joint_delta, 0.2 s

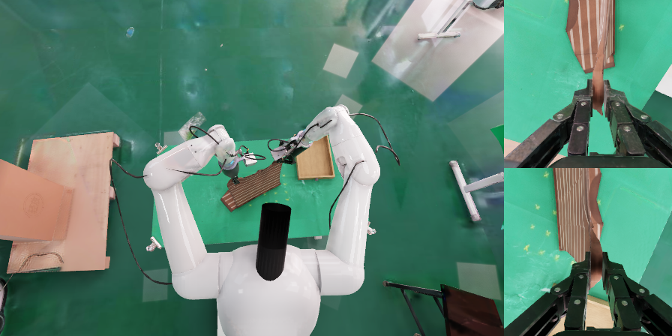R joints 132 -72 -80 37 -77 -94 -4, 480 -95 321, 3 33 -94, 90 41 17, 12. L joints -142 74 94 -74 74 92 -82, 391 113 321, 3 -5 -100, -91 -42 -1, 12. Camera 30 54 1437, 35 -2 -94, -3 -100 1

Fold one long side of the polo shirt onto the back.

R502498501499500500500488 L498501499500498501501488
